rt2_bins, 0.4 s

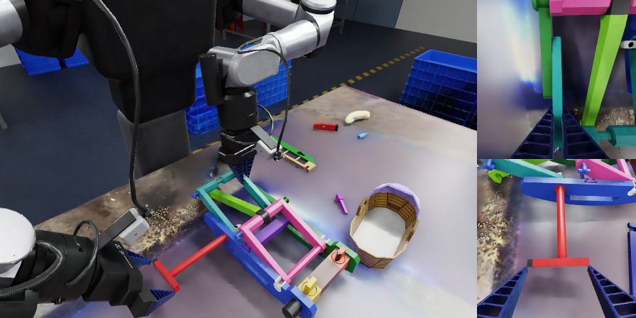R 398 -246 54, 1 70 -72, 100 3 5, 87. L 313 38 75, 19 0 -98, 4 -100 1, 12. Camera 720 -321 550, -61 51 -60, 64 77 0

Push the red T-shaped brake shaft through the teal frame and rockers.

0 127 157 128 128 128 128 141 128 128 128 128 128 128 255
